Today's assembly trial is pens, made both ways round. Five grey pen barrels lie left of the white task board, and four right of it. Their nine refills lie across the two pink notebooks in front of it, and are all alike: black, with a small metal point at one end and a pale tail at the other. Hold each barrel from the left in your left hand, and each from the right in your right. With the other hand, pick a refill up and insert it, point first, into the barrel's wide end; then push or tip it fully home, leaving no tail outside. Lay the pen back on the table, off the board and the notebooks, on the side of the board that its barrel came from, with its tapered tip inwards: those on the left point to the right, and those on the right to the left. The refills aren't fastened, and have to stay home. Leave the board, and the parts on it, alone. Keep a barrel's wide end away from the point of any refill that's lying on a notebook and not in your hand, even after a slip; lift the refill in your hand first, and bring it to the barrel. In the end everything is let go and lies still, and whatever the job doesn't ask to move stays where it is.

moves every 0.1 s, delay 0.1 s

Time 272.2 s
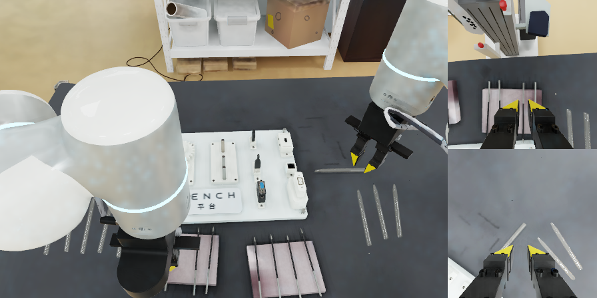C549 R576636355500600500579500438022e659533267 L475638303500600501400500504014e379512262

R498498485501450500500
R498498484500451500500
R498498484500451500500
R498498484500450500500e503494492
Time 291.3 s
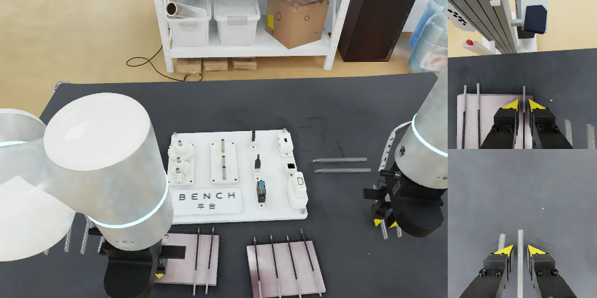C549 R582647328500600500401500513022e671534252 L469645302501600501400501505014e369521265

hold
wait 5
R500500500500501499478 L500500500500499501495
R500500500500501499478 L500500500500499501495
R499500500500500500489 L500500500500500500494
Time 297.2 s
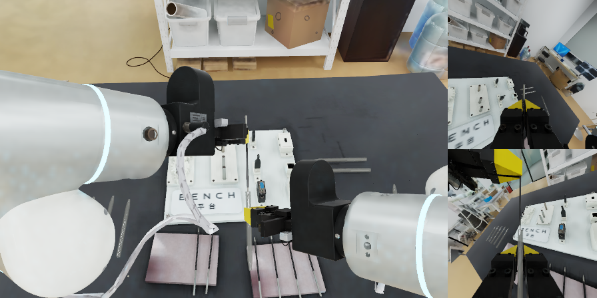C549 R510614315435559548576549543008e668556269 L510595339563559550577451460003e390510266

L501505494
L500504495
L500502497
L500501498
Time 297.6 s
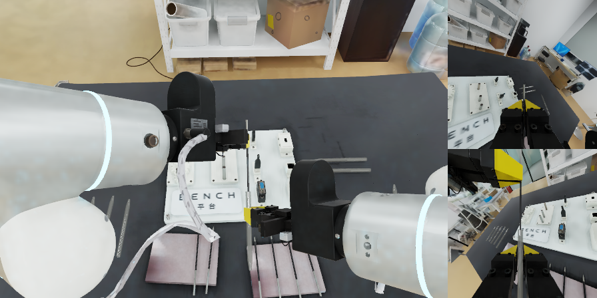C549 R510614315435559548576549543008e668556269 L510596337563559550577451460003e391510267

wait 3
L500507492
L500512486
L501521477
L501524473
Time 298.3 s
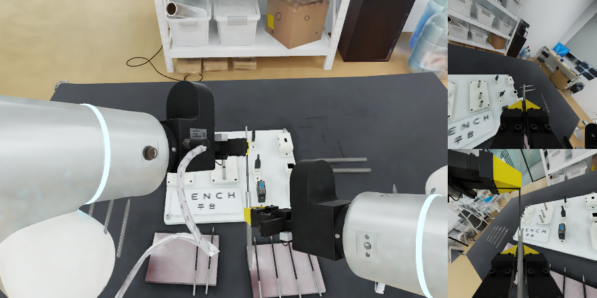C549 R510614315435559548576549543008e668556269 L510599333563558551577451460003e393511269

L501524473
L501521477
L501513487
L501507494
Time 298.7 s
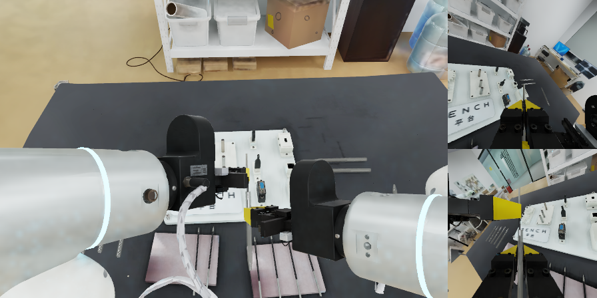C549 R510614315435559548576549543008e668556269 L511606325563559550577451460002e396512272

hold
hold
hold
L500500500500500500514
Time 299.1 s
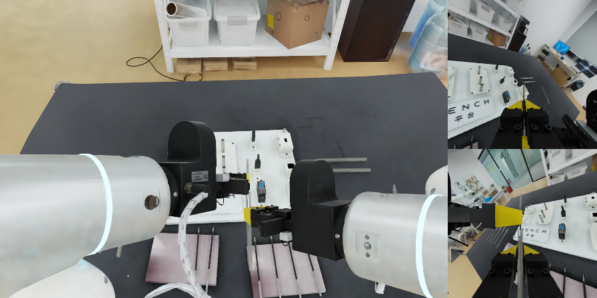C549 R510614315435559548576549543008e668556269 L511606325563559550577451460002e397512272

L500500500500500500513
L495496496500502500508
Re504513499 L490493491499504501500
R509500501499502500493e510511492 L482495488497514507500
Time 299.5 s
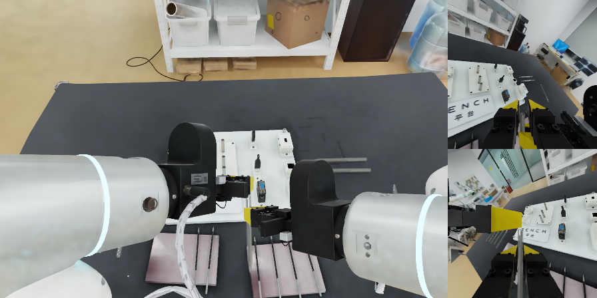C549 R510614316435559549576548543008e669556268 L509606323564561547577451458014e390513269

R517500500497503501493 L479498485495525511500
R536502511490515496493 L475497497497532515500
R550505520482527493493 L477500502500538518500
R551503520478533492493e500448472 L482500505505542518500
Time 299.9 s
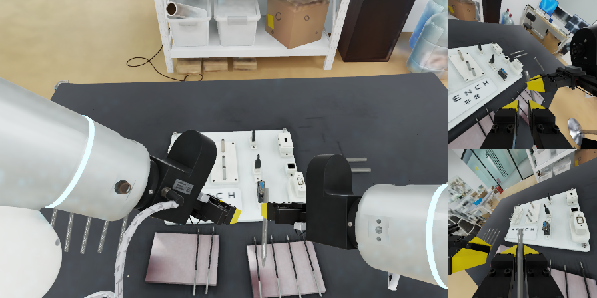C549 R523617320448569550584551516008e672551262 L502613311560580508556465425014e373514260

R547503521475537493493 L486504504508545517500
R543499523475537495493 L489509503510547515500
R541495525477536497493 L492511501511549513500
R543495531480537498493 L494512498512550511500
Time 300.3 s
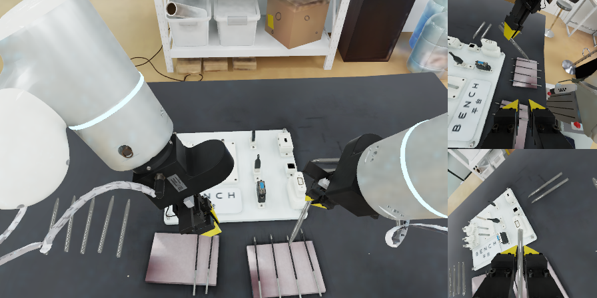C549 R544622329481591537577537448008e670536256 L495619308535592483497483401014e374515262

R546495536481538498493 L496513496513550509500
R548497538482539499493 L496514494513550507500
R549498541483539499493 L496515491512551506500
R543510536485534500493e488496512 L495515489512551505500
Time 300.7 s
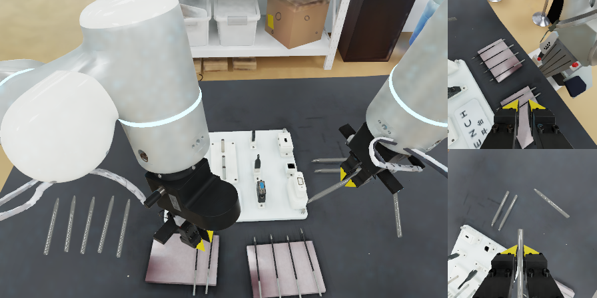C549 R564624341499599514534514407008e666533258 L490627306510598484430496428014e381516268

R538520533488530500493e489500515 L495516488511552504500
R530541522491520499493 L495517487510546502500
R519555514494511500493 L496518487509540500500
R511553502495505500493 L497517489505526500500
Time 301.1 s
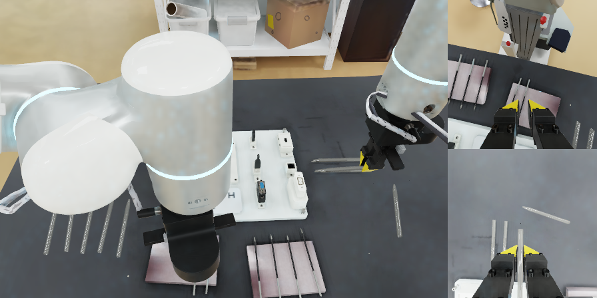C549 R574635352500600504504504400008e663534263 L488634303500600498401500490014e384517271

R508543497496502500493 L497516491502514500500
R503524498e496504507 L499509497501506500500
R502514497e496499504 L499504497
R502507497
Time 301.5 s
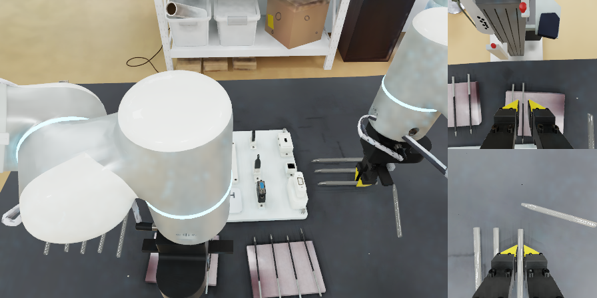C549 R576646351499600501501501400008e663538266 L487638301500600501400500501014e383518271

R500502498
hold
hold
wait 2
R501501499499499499516
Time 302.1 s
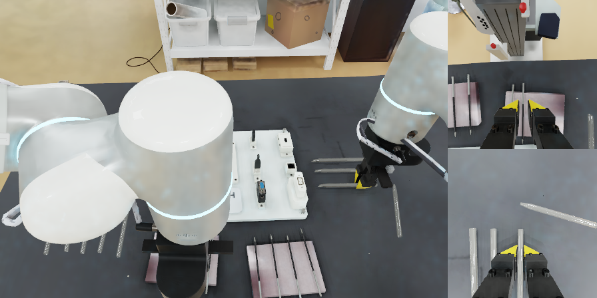C549 R576647351500600501501501400008e662538267 L487638301499600500400499501014e383518271

R501501499499500499516
R500491500500497500512
R500482499500495500500
R502471498501477500500
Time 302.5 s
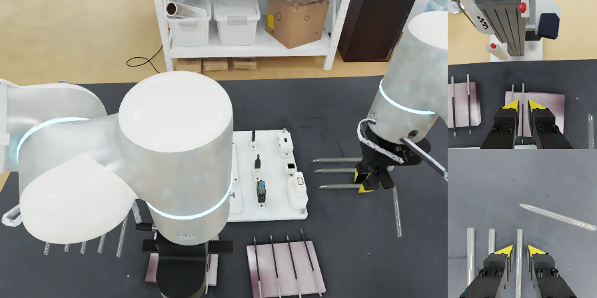C549 R577645350500600499505499400022e663537266 L487638301499600500400499501014e383518271

R503467496501459501500
R505476493501452501500
R506487491501450500500e504490487
R507497488500449500500e503491489
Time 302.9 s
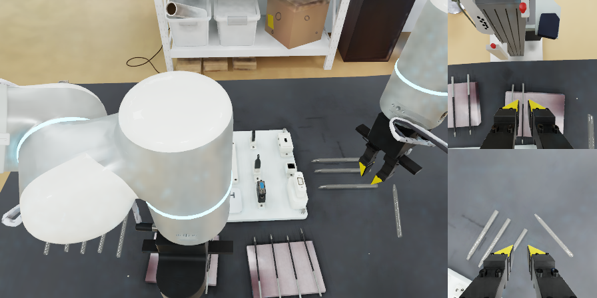C549 R578636348499600501570501428022e665534261 L487638301499600500400499501014e383518271

R508499489500448499500
R509500489500449499500
R508500489500449500500
R508500489499448500500
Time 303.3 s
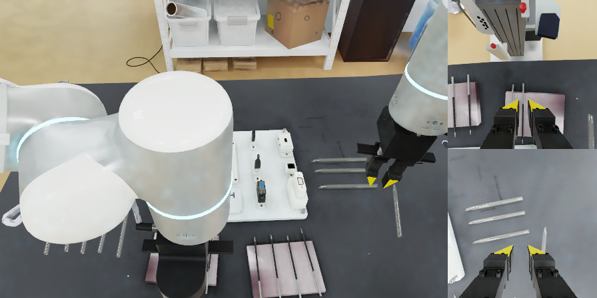C549 R580636344499600501600501501022e666532257 L487638301499600500400499501014e383518271

R508500489499448500500e503495490
R507499489500448500500e502493490
R508500489501449499500
R508500489500449499500
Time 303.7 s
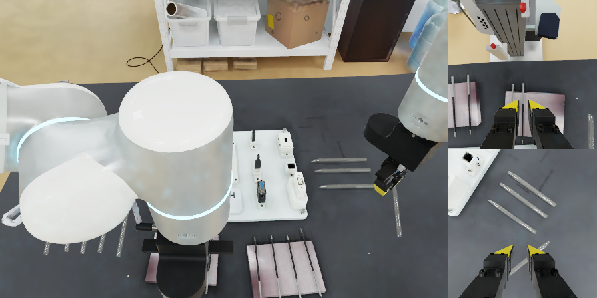C549 R583636340500600501568500573022e668532254 L487638301499600500400499501014e383518271

R507501488499449500500
R507500489500448500500
R508500488500448500500e503493488
R508500488500448500500e502491487
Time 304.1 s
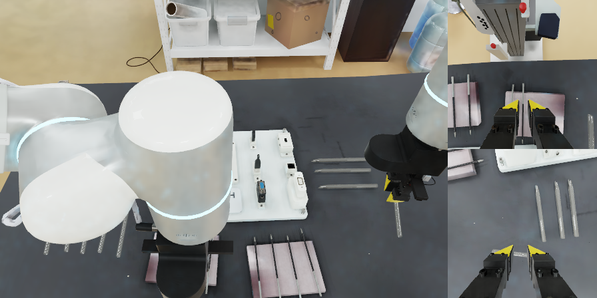C549 R585636335499600500493500600022e670531250 L487638301499600500400499501014e383518271

R509500489500449499500
R508500489500449499500
R508501488500449500500
R507503489500454500500
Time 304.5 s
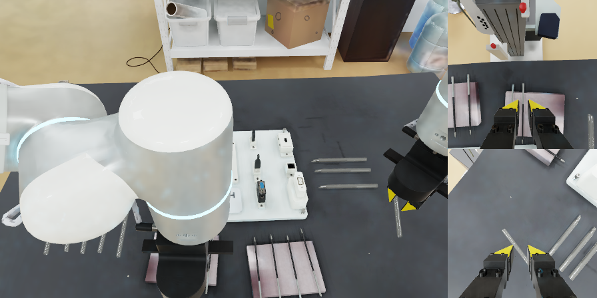C549 R588636332500600500423500564022e672530246 L487638301499600500400499501014e383518271

R507506490500460500500
R505508492499473500500e500497496
R504510494499486499500e499497499
R503507497500494499500
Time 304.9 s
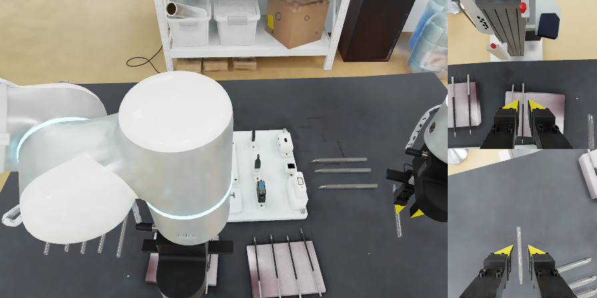C549 R590638329500600500404500527022e673529244 L487638301499600500400499501014e383518271

R501503498
hold
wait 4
R501507500 L499506500
R501513500 L498511501
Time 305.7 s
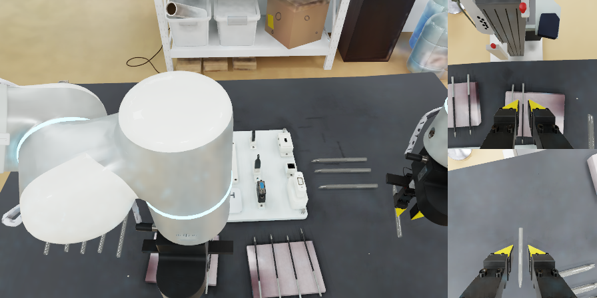C549 R591639329500600501403500525022e673530244 L487638301499600501400499501014e383519272

R500519498 L498517500
R499523498 L497521500
R499518498 L498517499
R499513497 L498511499
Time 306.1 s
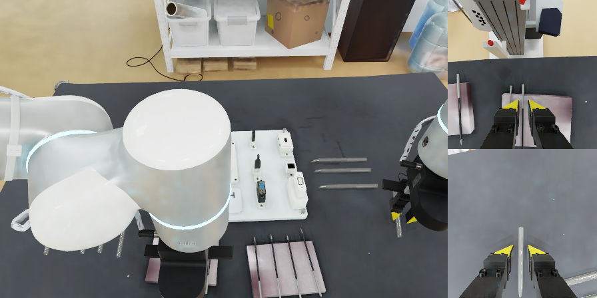C549 R591646329500600500403500525022e673532246 L487644301499600501400499502014e384521274

R499505499 L500505501
R499502499 L499502501
hold
hold
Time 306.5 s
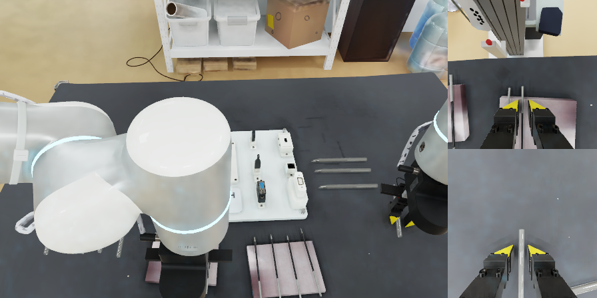C549 R591647329500600500403500525022e673533247 L487645301499600500400499502014e384522275

R499501499500501500478 L499501501500500499495
R499501499500501500478 L499501501500500499495
R499501500499500500490 L498501500500499500495
R500500500499500500493 L499501500500500500495
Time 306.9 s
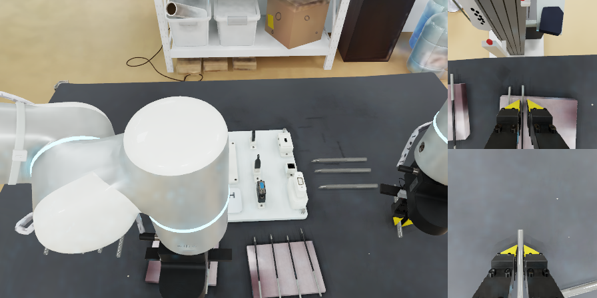C549 R591647329500600500403500526008e673533247 L487645301500600501400500501007e384522275

R500500500500500500493 L499501500500500500495
R500500500500500500493
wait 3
R499494500500501500493 L499497499500500500505
R499487500500502500493 L499493499
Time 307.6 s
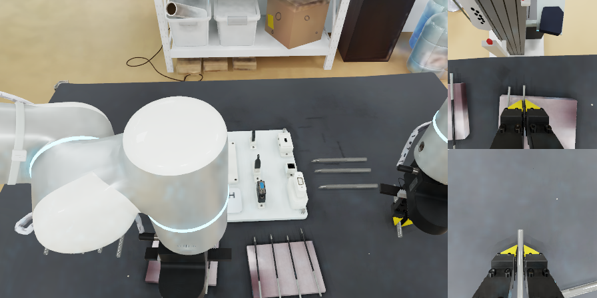C549 R590647328500600499404500526008e673532247 L487645301500600501400500501002e383521274

R492472499499517500493 L500478500499498500500
R484460500498531500493 L502464502499497500500
R474460504498539502493 L507445510496487499500
R470467504497547504493 L510433515492477499500
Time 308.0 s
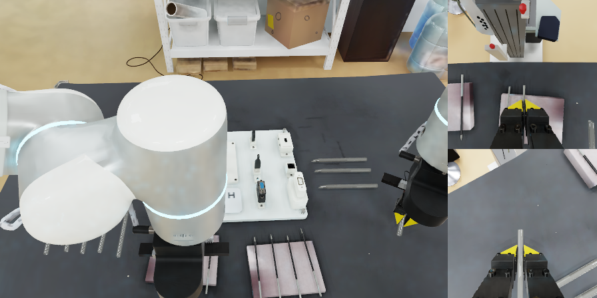C549 R586637326498600493423503564008e671529246 L486635299499600494400498492003e382518271

R470478501497549505493 L513439527489465497500
R471484500497549505493e492488500 L514451532486457495500
R470488497497548506493e493487497 L511466533485454492500
R471490495498549506493 L509474533485453491500
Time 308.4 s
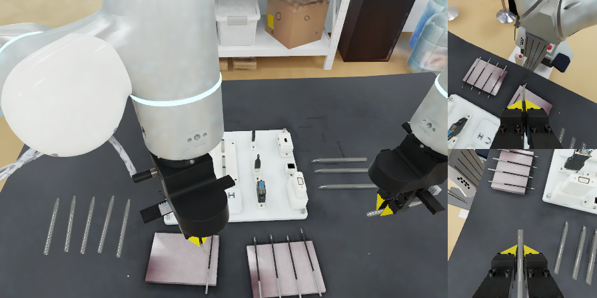C549 R573631326484599494490504599008e669526247 L492614308514596477421497439003e380515267

R469491492498548508493 L506479531485453490500
R468491490499547510493 L507479530487452489500
R464491489500546511493 L506478528489452489500
R462492486500543512493 L506478524489453489500
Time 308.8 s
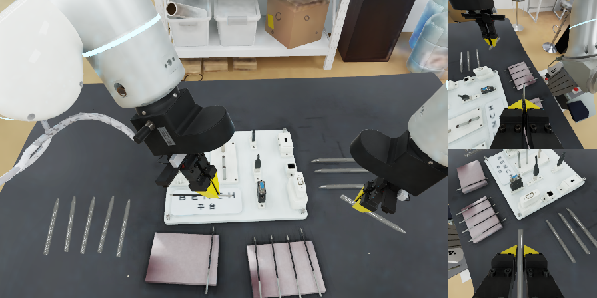C549 R559625325470595510560510579008e668524245 L497604322546587481480490403002e374516263

R460494484501536514493 L508477523490454488500
R460495484503531514493 L508478523490454488500
R459497485504524515493 L510477522490455487500
R457498486505518517493 L512477521491456486500
